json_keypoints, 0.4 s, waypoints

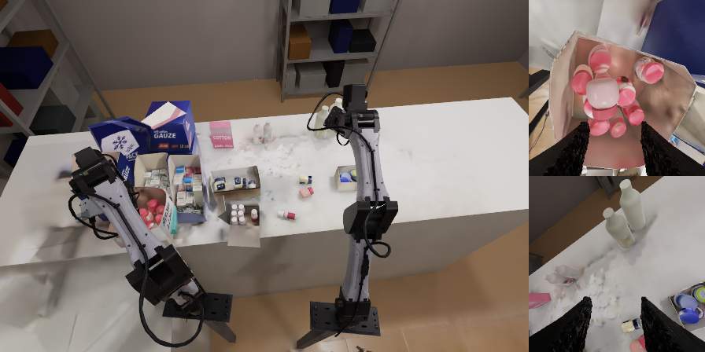R 556 -178 284, 69 7 -72, -29 -89 -35, 46. L 189 419 255, 17 16 -97, 87 44 22, 48. Camera -150 14 967, 57 4 -82, 8 -100 1
{"right": {"points": [473.9, -186.4, 370.5, 565.7, -149.0, 295.3, 546.9, -207.8, 272.0]}, "left": {"points": [169.3, 399.6, 371.5, 218.9, 434.3, 262.4, 159.4, 404.2, 247.2]}}

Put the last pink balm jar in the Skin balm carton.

{"right": {"points": [474.0, -186.8, 370.4, 565.6, -149.9, 294.9, 547.0, -207.8, 272.0]}, "left": {"points": [198.3, 318.9, 381.2, 259.9, 321.9, 273.0, 196.2, 336.0, 257.8]}}
